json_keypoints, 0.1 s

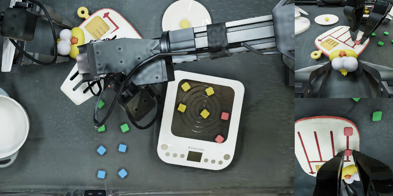R -54 -2 34, 1 2 -100, -70 72 1, 13. L -10 58 18, -14 -87 -46, -99 14 4, 55. Camera -114 -1 884, 0 -11 -99, 0 -99 11
{"right": {"points": [-55.8, -4.8, 154.0, -42.8, -14.1, 34.0, -65.6, 9.3, 34.1]}, "left": {"points": [6.5, 163.2, 73.8, -47.6, 63.4, 19.6, 26.6, 52.9, 16.8]}}

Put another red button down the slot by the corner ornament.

{"right": {"points": [-60.5, -9.3, 155.8, -52.4, -13.3, 35.7, -66.4, 1.1, 36.0]}, "left": {"points": [6.6, 163.3, 73.8, -27.2, 60.7, 18.9, 6.7, 55.9, 17.6]}}
